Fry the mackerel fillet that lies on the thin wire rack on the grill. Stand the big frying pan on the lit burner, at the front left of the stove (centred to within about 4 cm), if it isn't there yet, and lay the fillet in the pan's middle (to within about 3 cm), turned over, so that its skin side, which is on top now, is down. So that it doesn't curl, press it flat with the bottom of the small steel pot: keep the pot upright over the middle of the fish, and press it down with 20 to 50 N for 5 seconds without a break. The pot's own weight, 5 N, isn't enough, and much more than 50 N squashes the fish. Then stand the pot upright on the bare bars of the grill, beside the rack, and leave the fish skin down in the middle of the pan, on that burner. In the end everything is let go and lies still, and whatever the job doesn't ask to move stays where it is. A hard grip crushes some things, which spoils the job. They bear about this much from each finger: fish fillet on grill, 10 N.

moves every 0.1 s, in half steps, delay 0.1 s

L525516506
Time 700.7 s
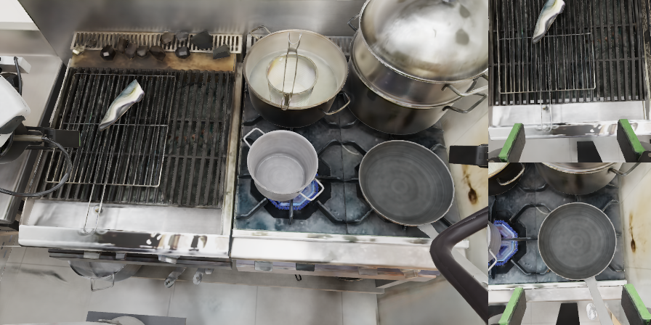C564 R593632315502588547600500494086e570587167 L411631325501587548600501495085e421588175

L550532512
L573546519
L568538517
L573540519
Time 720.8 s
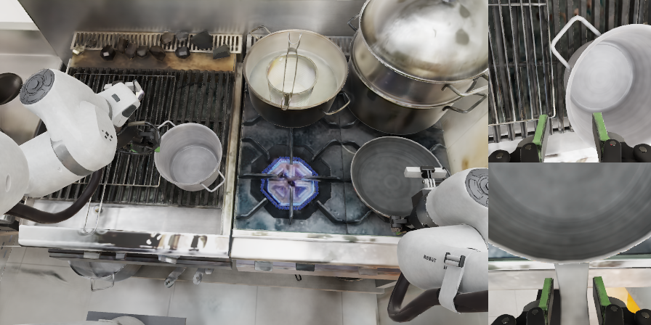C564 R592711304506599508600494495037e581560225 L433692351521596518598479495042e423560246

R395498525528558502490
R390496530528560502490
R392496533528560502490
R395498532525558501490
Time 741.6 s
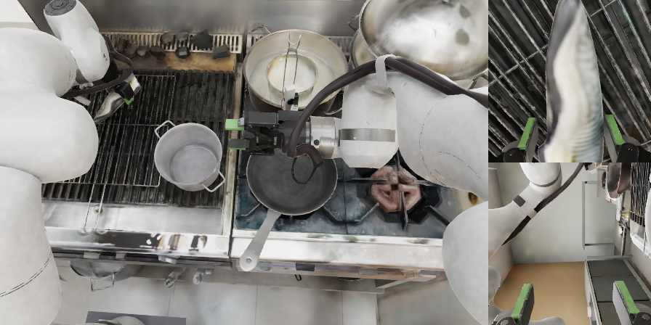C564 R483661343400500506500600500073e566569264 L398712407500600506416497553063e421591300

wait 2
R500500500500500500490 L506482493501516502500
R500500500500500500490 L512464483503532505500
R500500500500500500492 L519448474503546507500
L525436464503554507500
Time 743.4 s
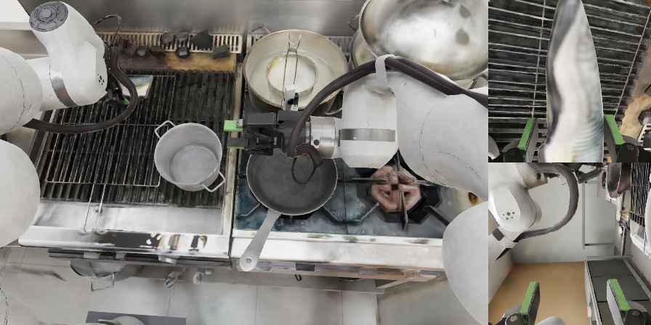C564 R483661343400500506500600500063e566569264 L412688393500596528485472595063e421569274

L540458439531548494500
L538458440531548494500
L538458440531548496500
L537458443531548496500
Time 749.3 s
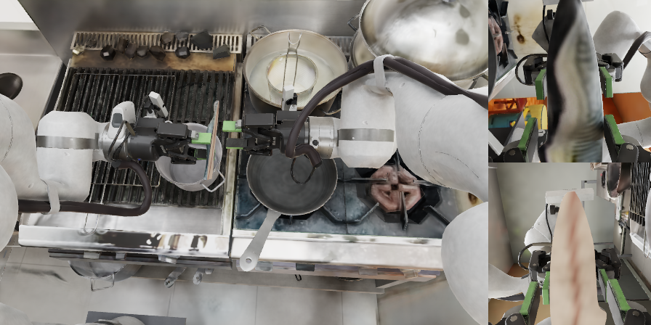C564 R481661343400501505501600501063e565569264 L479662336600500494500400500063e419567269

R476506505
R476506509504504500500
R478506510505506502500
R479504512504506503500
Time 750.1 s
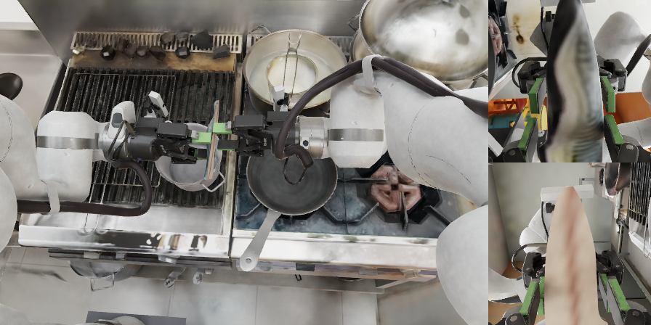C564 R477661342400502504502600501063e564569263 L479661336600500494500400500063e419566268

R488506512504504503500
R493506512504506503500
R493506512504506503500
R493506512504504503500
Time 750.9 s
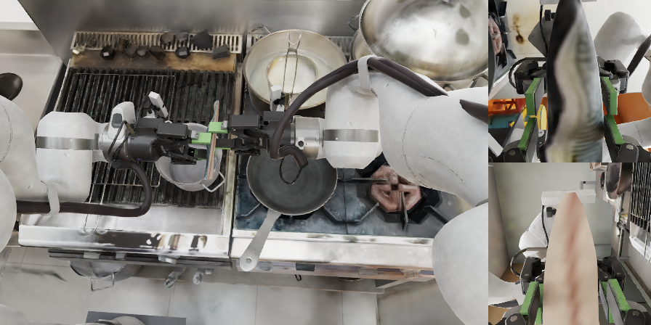C564 R475661343400501506502600503063e563569264 L479661336600500494500400500063e419566268

R502500504
hold
hold
hold
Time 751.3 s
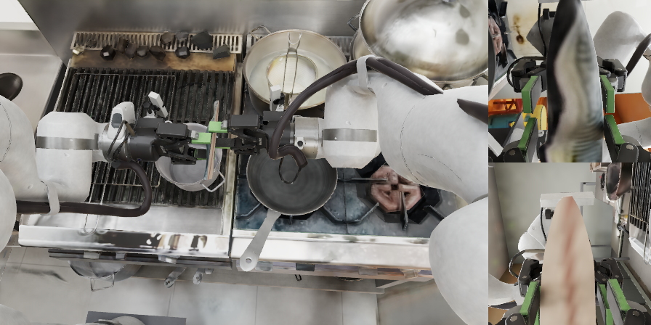C564 R475662344400501506501600503063e563569265 L479661336600500494500400500063e419566268

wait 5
R501496497
R501496497
R501496497
R501496497
R501496497
R501496497
R501496497
R501496497
R501496497
R501496497
R501496497
R501496497
hold
hold
hold
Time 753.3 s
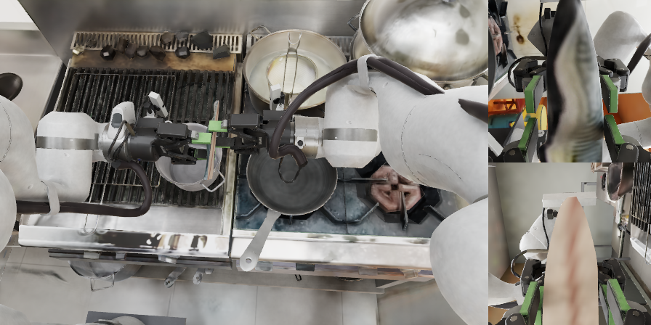C564 R475661344400501506501600503063e563569265 L479661336600500494500400500063e419566268

hold
R501502497
R503502496
R501502497498500501493
R501502497498500501493
R501502497498500501494
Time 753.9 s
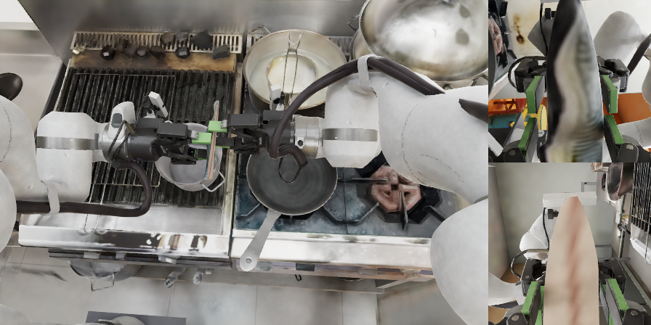C564 R475661344400501506501600503059e563569265 L479661336600500494500400500063e419566268

hold
hold
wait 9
L498500501500500500517
L498500501500500500517
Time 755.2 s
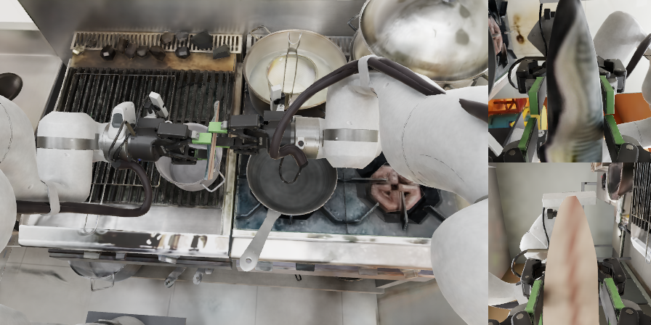C564 R475661343400501506501600502056e563569265 L479661336600500494500400500065e419566268

L498500501500500500515
R499498507 L498500501500500500505
R498494510
R498494510
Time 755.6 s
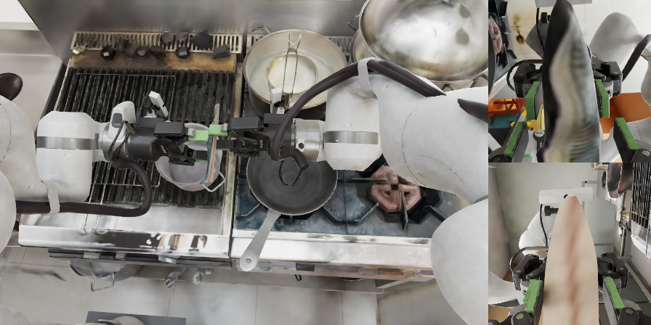C564 R475662342400500506500600501056e563569265 L479661336600500494500400500080e419566268

R498494510
R500496509
R499498507
hold
hold
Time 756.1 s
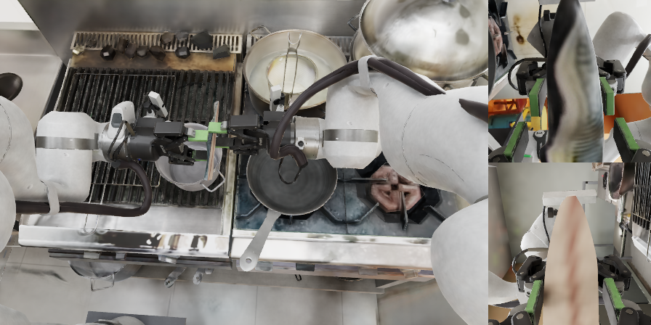C564 R475661343400500506500600502056e563569265 L479661336600500494500400500080e419566268

R501504502
R501504502
R500504500 L471502500
R500504500 L444502502
R500504500 L424506503500500504463
R500504500 L413508503501502506463
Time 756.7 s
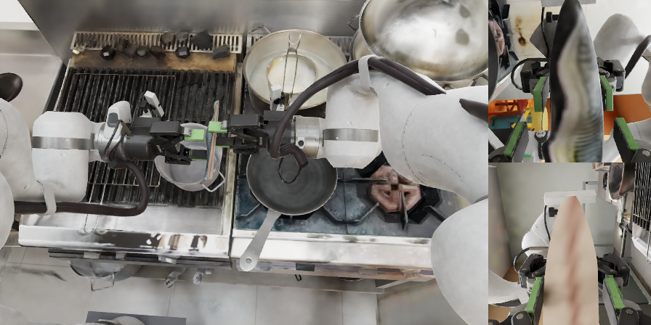C564 R475661343400500506500600502056e563569265 L474662337600502496502400500077e418566268

R522506499501500497500 L423518505502500519466
R543506497 L437526507503500530476
R556518496506496484500 L450534510504500542485
R561526493508490474500 L457534511505498548495
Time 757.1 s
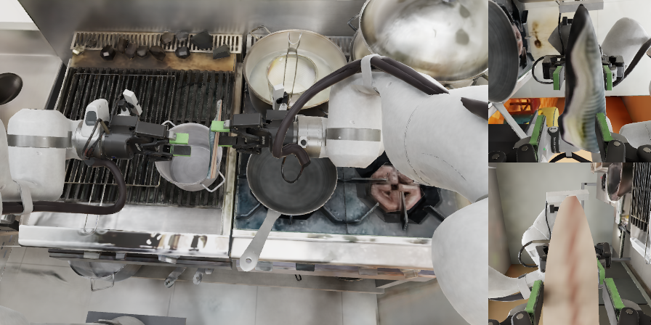C564 R479662344400502506502600503056e564569264 L463666339599514498514401498043e416565266

R557530491512484464500 L459532511507498552500
R549530492515482457500 L460532508507498552500
R545530497515482453500 L464534504507498552500
R541530498515482453500 L466536503507496552500
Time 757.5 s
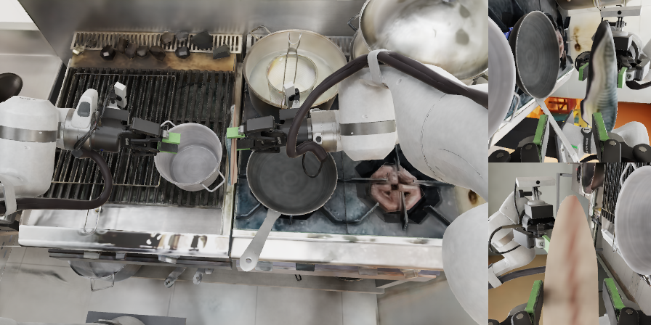C564 R487669344402521499521597511056e566568263 L455671344592538502538408495042e416563259

R542532500515480451500 L469540499505496553500
R542536500515480451500 L467540496505496553500
R540538501514482449500 L467542496505496553500
R540538501515482451500 L464542495507496552500
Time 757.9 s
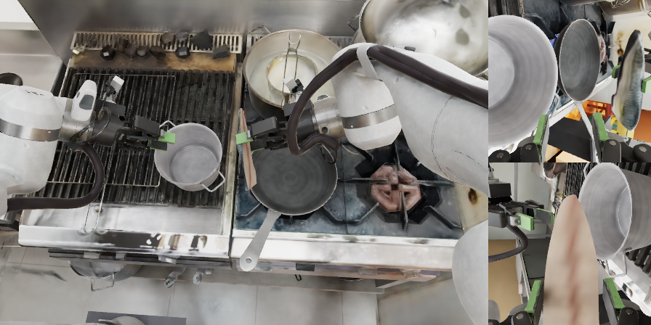C564 R493674344409541493539590521056e566567260 L450676347581558506559419493042e417562253

R540538501515482451500 L464542495507496552500
R542536500515482451500 L464542495507496552500
R543538502515482451500 L463542496505496553500
R543536502515484451500 L463542496504496551500
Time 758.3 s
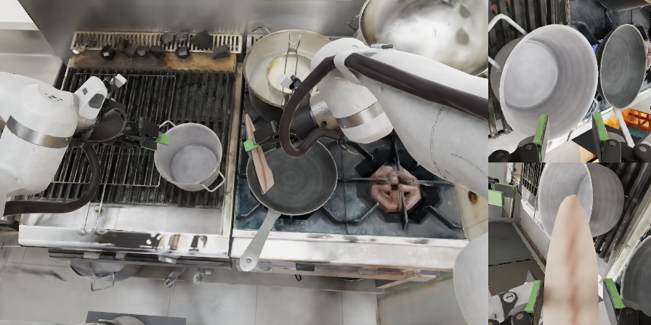C564 R500681344425565489559574534056e565566258 L442683350560579512580441493042e419561248

R543536502515484451500 L463542496504496551500
R544536504516484450500 L463544497504496551500
R544536504516482450500 L463544497507498552500
R546536503516482450500 L463546497507498552500
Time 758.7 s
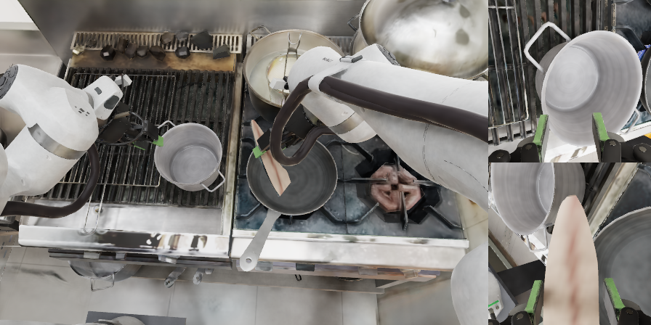C564 R507688345444582488571554545056e564566257 L435688353536592517593464494042e420560246

R545538501516482450500 L476536491504498536500
R545540501517484452500 L488526488499500521500
R547542500517484452500 L493520486497502508500
R548546499517484452500 L491518486496502506500
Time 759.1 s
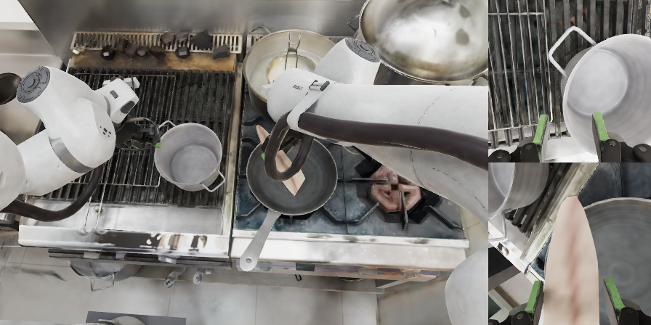C564 R513693346467594491577532556056e562566257 L433690353523595520597477495042e421560246

R548548499517484452500 L493518486495502504500
R547550502515484453500 L493518486495502504500
R537558503513486461500 L496516486
R528562502511490471500 L498512492
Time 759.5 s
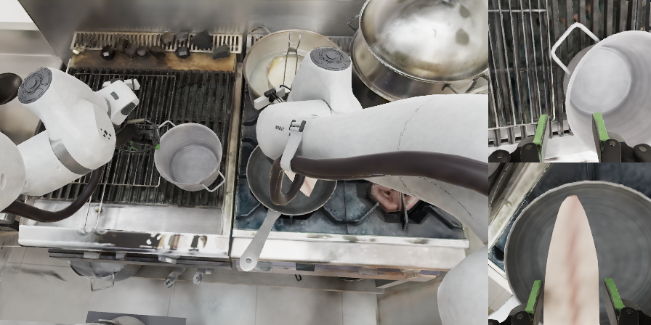C564 R520699346490599497576509564056e560567258 L432691352522596519598479495042e422560247

R520556504508494479500 L500506496
R514552502505496487500
R508544503503498492500
R505538502
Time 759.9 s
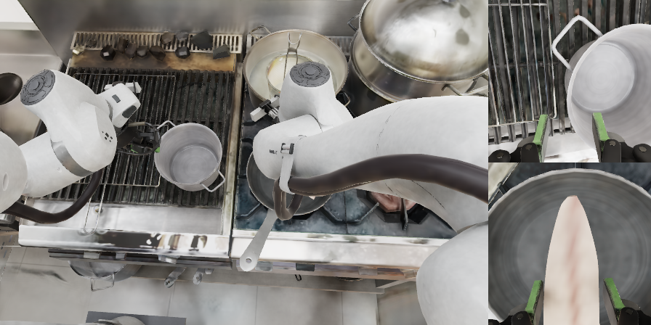C564 R522705346498600499575502566056e558568260 L432692351521596518598479494042e422560247

R505532502
R504530503
R504528503
R503528501
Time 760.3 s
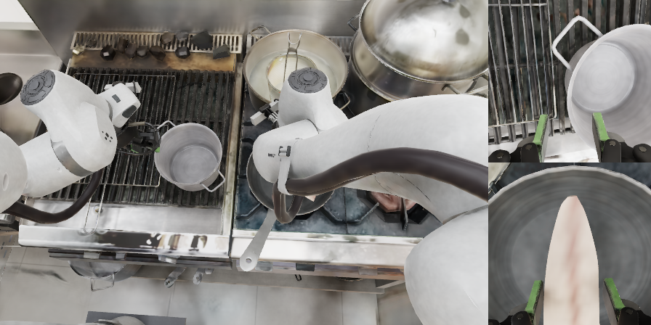C564 R522710346499600499575502566056e557570263 L432692351521596518598479494042e422560247

R503528501
R503522501
R503516501
R500510500
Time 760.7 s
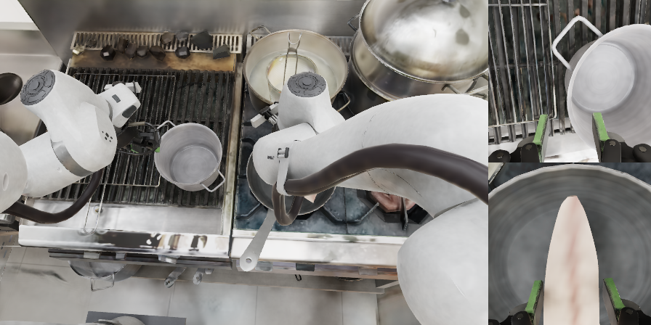C564 R522712346499600499575502566056e556571264 L432692351521596518598479494042e422560247

R500508500
R500506500
R499506498
R499504498
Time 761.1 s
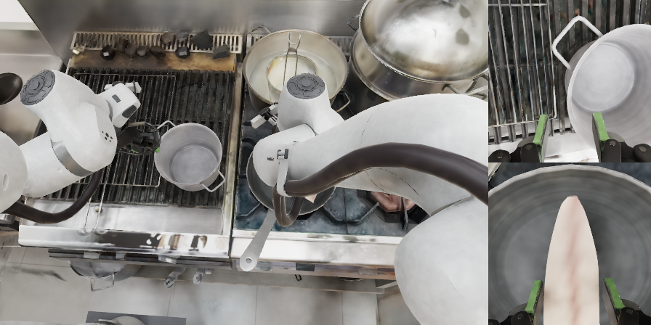C564 R522713347500600500575501567056e555571265 L432692351521596518598479494042e422560247

hold
hold
hold
hold
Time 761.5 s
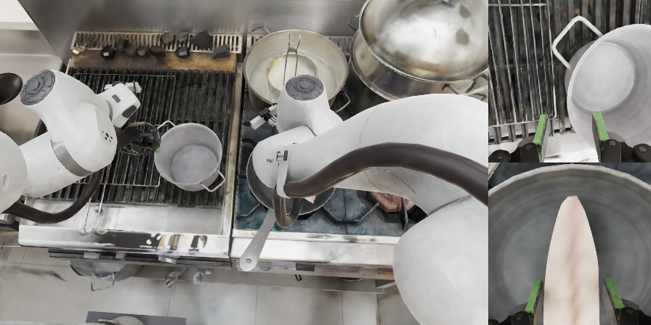C564 R522713347500600500575500567056e555571265 L432692351521596518598479494042e422561247

R501508497 L506528508
R501518497 L512556512
R501518497 L514558511
R499524498 L519566513
R499528498 L522564514
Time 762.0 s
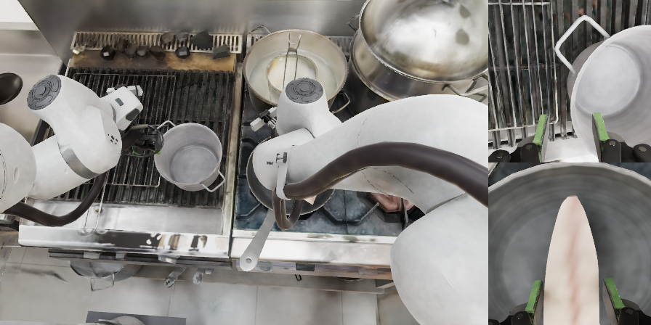C564 R522715346500600500575500567056e555572266 L433698352520596518598480496042e422561252

R497532499 L522562518
R499536498 L523562520
R500526500 L519546517
R501516502 L516532515
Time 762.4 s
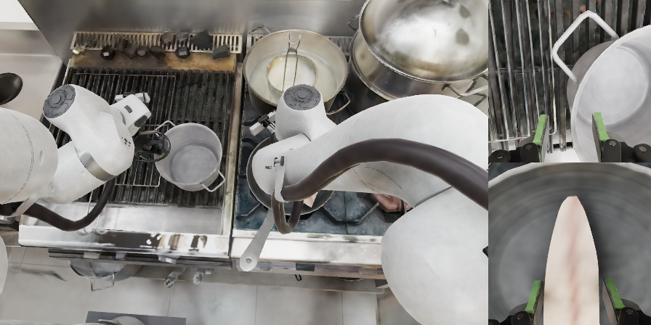C564 R522720345500600500574500567056e554573268 L434706353521596518598480496042e423563259

R501508502 L512518512
L509508509
L510504506504502498460
L509504505504502498460
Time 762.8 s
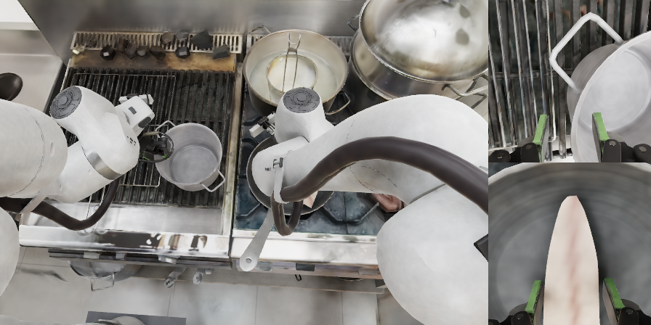C564 R522720345500600500574500567056e553574269 L435707354521596518598480496039e424564263

L508506503502502499461
L505506502500502500471
L501504502500502500480
L499502503500500500490
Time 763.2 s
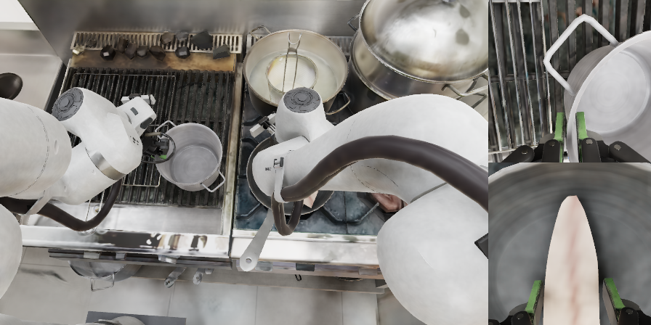C564 R522721345500600500575500567056e553574269 L436708354521596519598479494009e424564263

L498502501500500500491
L498502501500500500490
hold
hold
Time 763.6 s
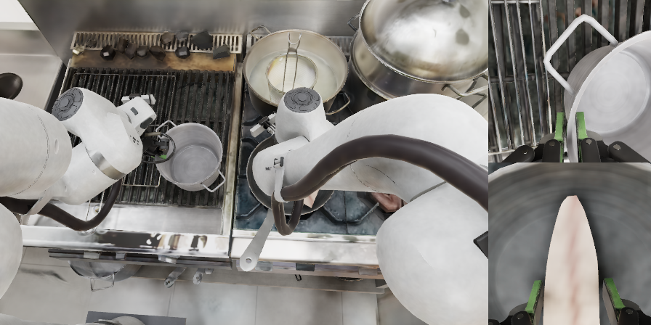C564 R522721346500600500575500566056e553574269 L436708354521596519598479494009e424564263

hold
hold
R498498501500500500522
R498498501500500500522
R498498501500500500520
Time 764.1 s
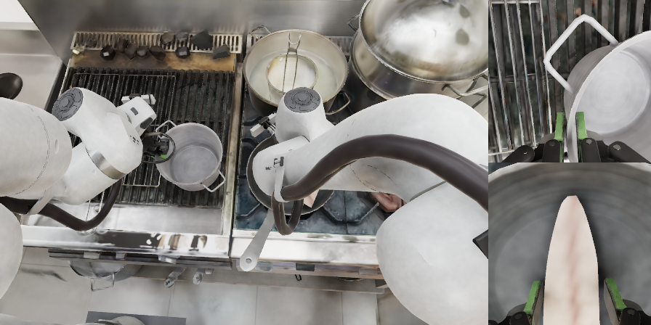C564 R522721346500600500575500566067e553574269 L436708355521596519598479494009e424564263

R499498498500500500511
hold
hold
hold
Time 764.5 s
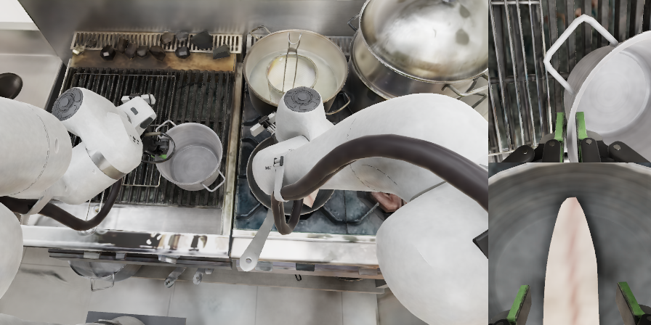C564 R522721346500600500575500566078e553574269 L436708355521596519598479494009e424564263

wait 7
R502476499
R502456499
R502442499
R503446496
R503446496
R506454495
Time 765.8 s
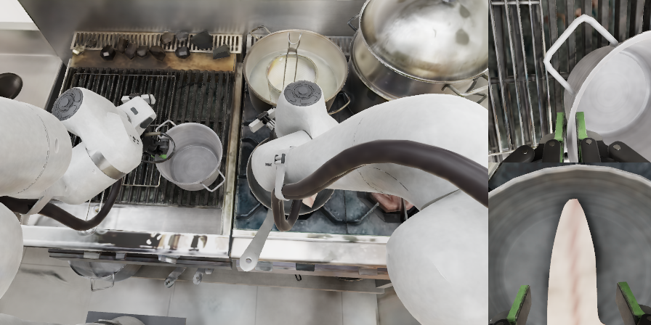C564 R521715346499600500575500566078e555572266 L436708355521596519598479494009e424564263

R506460495
R508464494
R508466494
R508468494
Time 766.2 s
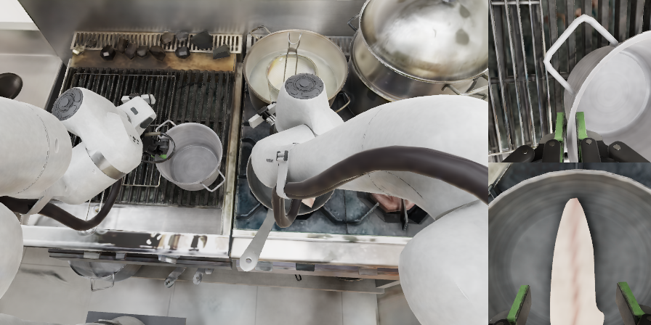C564 R521710346499600500575501566078e556570263 L436708355521596519598479494009e424564263

R509468496
R509468496
R509474496
R509480496
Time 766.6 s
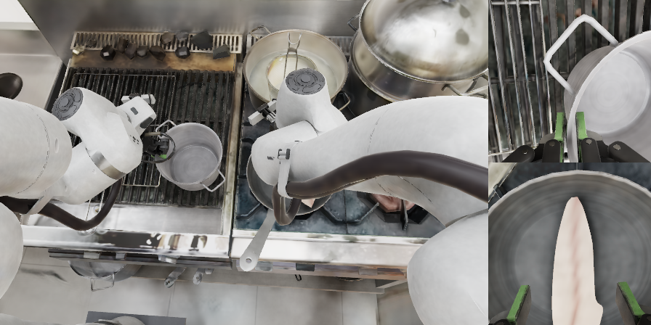C564 R521708346498600500575501566078e557569262 L436708355521596519598479494009e424564263

R509486496
R509490496
R510492498
R508494498
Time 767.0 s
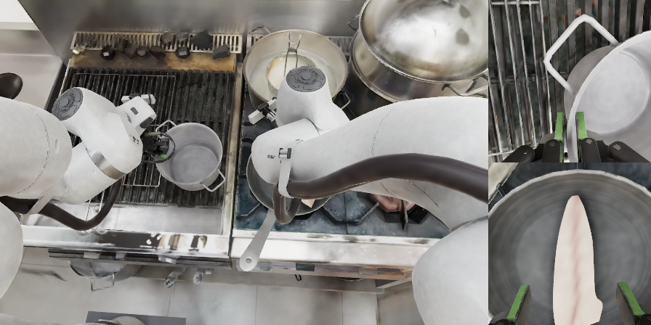C564 R521706346499600500575501566078e558568261 L436708355521596519598479494009e424564263

R508496498
R505500497
R504500498
hold
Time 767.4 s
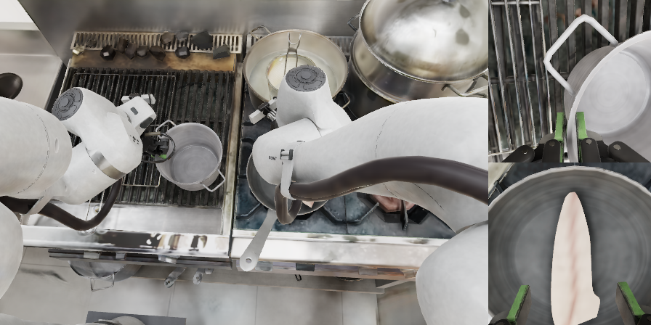C564 R522706346500600500575500566078e558568260 L436708355521596519598479494009e424564263

hold
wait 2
R513460500 L497466499
R527422501 L497432499
R539398497502508504461 L499396498
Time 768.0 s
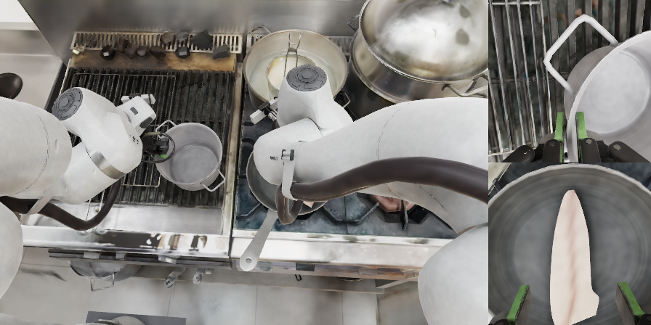C564 R523703346500600500575500566078e560567258 L435707355521596519598480494009e424564262

R544390495503514505461 L503364496
R545412488502524510464 L509346491
R543438480503532512473 L511340486
R529466477501528511482 L509366481
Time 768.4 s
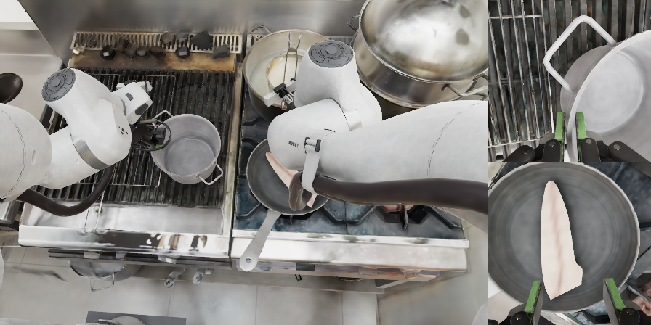C564 R531688346498600502581500559048e566563249 L436694357521596518598480493009e423562255

R525474477501532515491 L530390475
R525474477501538517500 L550412470498498501491
R526470481502542519500 L576434469
R528468485504540518500 L593448467
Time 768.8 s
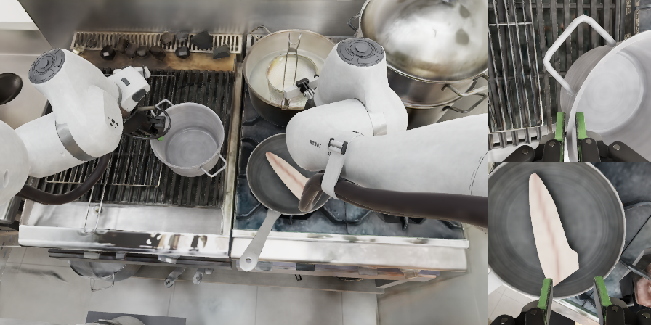C564 R537684343494600503590504544039e570561242 L442685356522596518598479493009e423560246

R521470488504536518500 L590456471
R519472489506534517500 L590458471498498501491
R520472491506536517500 L587460474
R516474492505532515500 L578460479
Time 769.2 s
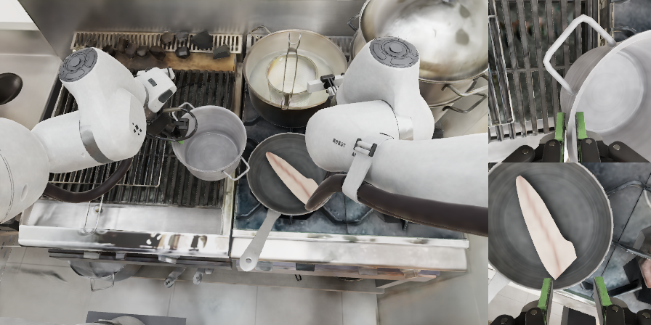C564 R541681341490599505595508530039e573560236 L454685353523596516597478493009e424560245

R520472495506534517500 L584460481
R520472495506536517500 L587462483502498504491
R519474498508534516500 L583462488
R519472498508534516500 L586466490
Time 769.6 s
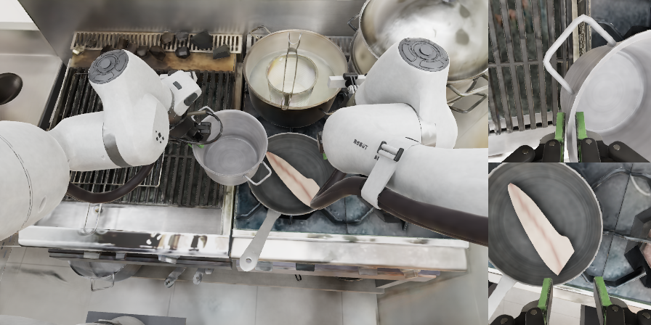C564 R547677339486599508598513512039e576560229 L469684349523596514597478493009e426560245

R521472497508536516500 L589468491502498504491
R519472498508532516500 L582470495
R510480502509524514500 L587470497
R500486504507514510500 L590470498502496504491
